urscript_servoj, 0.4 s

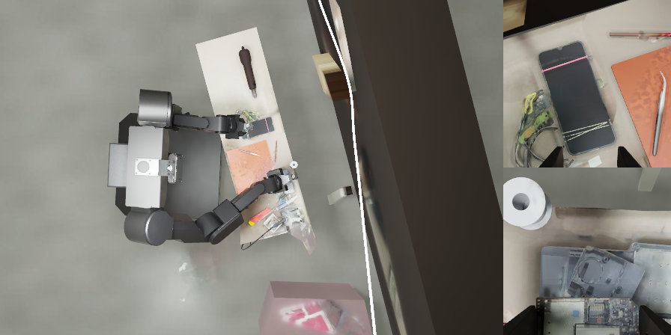R joints -33 7 54 -60 -35 -21 52, 617 -31 54, 40 14 -91, 34 -94 0, 60. L joints -14 -1 -6 119 -2 5 -69, 428 182 171, 58 0 -81, 0 -100 0, 31. Torso joints 20. Base. Camera 413 13 2005, 3 0 -100, 100 5 3
servoj([-0.5679, 0.1149, 0.9478, -1.0541, -0.6093, -0.3691, 0.9112]) # right
rq_move(102) # right
servoj([-0.2475, -0.0203, -0.0963, 2.0808, -0.0292, 0.0938, -1.2110]) # left
rq_move(176) # left
set_torso([0.020])
set_base([0.000, 0.000, 0.0000])

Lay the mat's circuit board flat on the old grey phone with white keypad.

servoj([-0.6117, 0.0531, 0.9188, -0.8759, -0.6277, -0.3665, 0.8429]) # right
rq_move(130) # right
rq_move(173) # left
set_base([0.000, 0.000, 0.0003])
